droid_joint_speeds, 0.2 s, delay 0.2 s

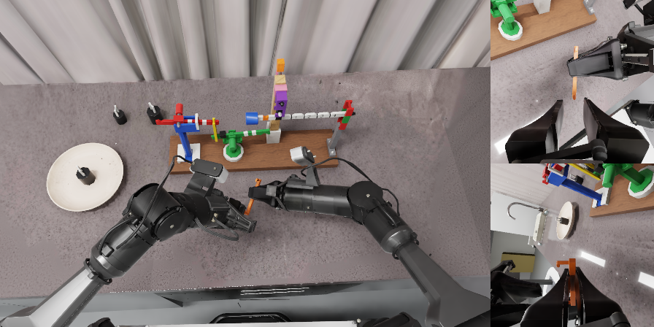R joints 21 79 -52 81 49 -32, 279 -19 169, 28 89 -37, 21 -44 -87, 5. L joints -44 78 -84 -7 67 -19, 227 28 200, 29 -45 -84, -47 -83 29, 23. Camera 2 9 852, 45 -1 -89, -3 -100 0

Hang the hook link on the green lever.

[0.01, 0.06, -0.21, -0.09, 0.02, 0.87, 1.00, -0.18, -0.20, 0.18, 0.76, -0.29, -0.78, 0.76]
